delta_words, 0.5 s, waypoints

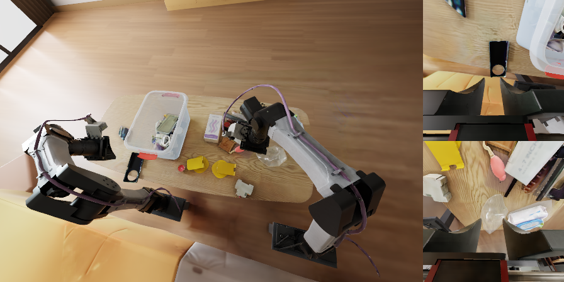R 141 589 235, -7 99 9, 26 -6 96, 51. L -527 567 212, 3 93 36, 100 0 -8, 36. Camera 728, -10 90 42, 99 11 0

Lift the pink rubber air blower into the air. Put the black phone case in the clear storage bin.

R left 74 down 73 away 36 tipnear 5 ccw 31 tipright 6 close 3 L left 3 down 103 away 13 tipnear 2 tipright 1 close 2
